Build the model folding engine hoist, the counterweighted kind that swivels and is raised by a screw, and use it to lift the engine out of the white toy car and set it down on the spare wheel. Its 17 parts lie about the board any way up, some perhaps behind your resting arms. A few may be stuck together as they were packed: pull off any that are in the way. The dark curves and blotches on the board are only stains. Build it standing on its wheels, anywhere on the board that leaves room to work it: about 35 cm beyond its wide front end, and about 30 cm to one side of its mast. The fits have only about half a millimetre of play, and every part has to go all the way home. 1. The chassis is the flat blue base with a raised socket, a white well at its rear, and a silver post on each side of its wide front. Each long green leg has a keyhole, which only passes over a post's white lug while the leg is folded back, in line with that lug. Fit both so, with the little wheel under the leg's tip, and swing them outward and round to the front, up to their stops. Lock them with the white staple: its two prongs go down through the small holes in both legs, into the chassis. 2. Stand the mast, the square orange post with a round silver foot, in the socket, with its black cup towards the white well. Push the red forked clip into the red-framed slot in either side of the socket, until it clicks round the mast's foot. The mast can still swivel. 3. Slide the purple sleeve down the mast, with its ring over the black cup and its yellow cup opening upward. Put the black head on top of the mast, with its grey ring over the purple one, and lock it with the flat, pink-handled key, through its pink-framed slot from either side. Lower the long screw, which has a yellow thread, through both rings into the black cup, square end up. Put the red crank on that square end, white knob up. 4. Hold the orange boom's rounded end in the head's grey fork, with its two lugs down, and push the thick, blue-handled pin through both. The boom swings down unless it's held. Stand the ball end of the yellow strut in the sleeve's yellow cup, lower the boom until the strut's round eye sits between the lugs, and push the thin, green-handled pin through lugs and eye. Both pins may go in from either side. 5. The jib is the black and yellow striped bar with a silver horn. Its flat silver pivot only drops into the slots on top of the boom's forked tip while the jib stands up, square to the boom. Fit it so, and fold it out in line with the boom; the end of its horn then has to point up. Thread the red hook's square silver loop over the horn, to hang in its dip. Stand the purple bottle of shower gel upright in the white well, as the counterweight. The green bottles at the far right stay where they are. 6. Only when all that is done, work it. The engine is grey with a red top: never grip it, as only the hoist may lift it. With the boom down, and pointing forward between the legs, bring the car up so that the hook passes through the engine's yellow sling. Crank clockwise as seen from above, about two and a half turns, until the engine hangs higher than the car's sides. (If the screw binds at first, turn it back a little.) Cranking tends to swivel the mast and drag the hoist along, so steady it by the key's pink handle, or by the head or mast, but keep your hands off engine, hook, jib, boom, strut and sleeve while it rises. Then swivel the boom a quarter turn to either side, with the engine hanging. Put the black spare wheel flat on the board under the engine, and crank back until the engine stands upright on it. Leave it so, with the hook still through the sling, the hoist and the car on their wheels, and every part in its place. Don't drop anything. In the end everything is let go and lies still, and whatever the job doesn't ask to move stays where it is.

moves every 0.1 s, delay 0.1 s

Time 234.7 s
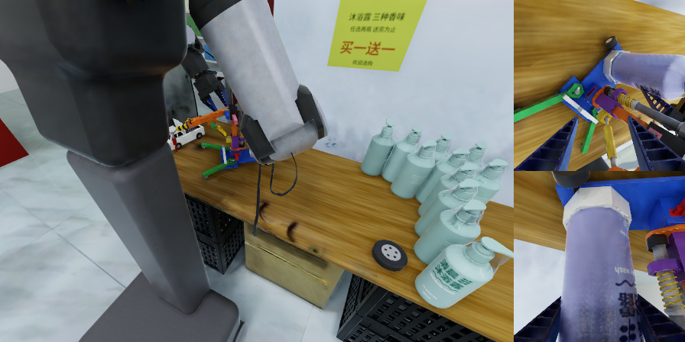C540 R505615450487572568401499483074e515548334 L470602462553583482574445461059e390539430

R499508500
R499507500
R500507500
R499507500
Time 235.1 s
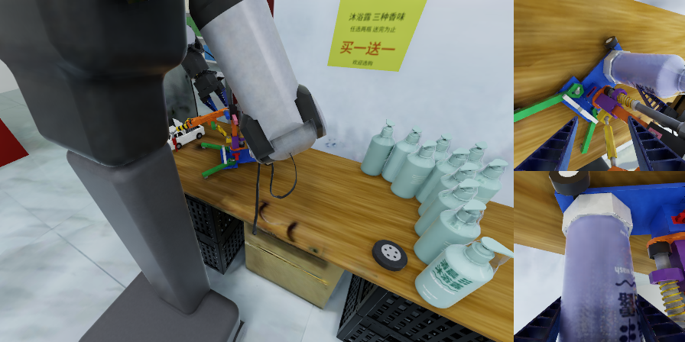C540 R505618450487572568401499483074e515549335 L470602462553583482574445461059e390539430

R499507500
R499505500
R500503500
R499502499
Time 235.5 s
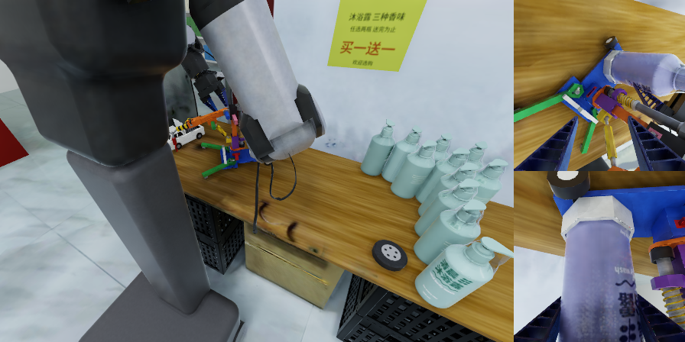C540 R505619450487572569401499483074e514549336 L470602462553583482574445461059e390539430

R499502499
R499502498
R499502498
R499502499
R499502499
R500500500
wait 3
R500501500500500500525 L494501502499493501500
